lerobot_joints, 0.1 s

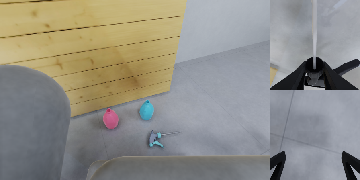R joints -10 44 36 -34 20 50 -19, 260 -682 68, 18 -22 -96, -78 -62 0, 89. L joints -31 90 -89 -99 -39 19 -14, 209 506 106, 19 32 -93, -92 38 -6, 27. Torso joints 16. Base. Camera 64 62 732, 70 -1 -71, -1 -100 0
{"right_j1.pos": -10.0, "right_j2.pos": 44.1, "right_j3.pos": 35.6, "right_j4.pos": -34.2, "right_j5.pos": 19.7, "right_j6.pos": 49.6, "right_j7.pos": -19.5, "right_grip.pos": 99, "left_j1.pos": -30.8, "left_j2.pos": 90.3, "left_j3.pos": -88.9, "left_j4.pos": -98.5, "left_j5.pos": -38.9, "left_j6.pos": 18.7, "left_j7.pos": -13.5, "left_grip.pos": 31, "t1.pos": 15.6, "forward.pos": 0.0, "left.pos": 0.0, "turn_left.pos": 0.0}

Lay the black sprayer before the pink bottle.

{"right_j1.pos": -10.0, "right_j2.pos": 44.1, "right_j3.pos": 35.6, "right_j4.pos": -34.2, "right_j5.pos": 19.7, "right_j6.pos": 49.6, "right_j7.pos": -19.5, "right_grip.pos": 99, "left_j1.pos": -32.4, "left_j2.pos": 90.3, "left_j3.pos": -87.4, "left_j4.pos": -100.4, "left_j5.pos": -35.5, "left_j6.pos": 22.5, "left_j7.pos": -16.2, "left_grip.pos": 22, "t1.pos": 15.6, "forward.pos": 0.0, "left.pos": 0.0, "turn_left.pos": 0.0}
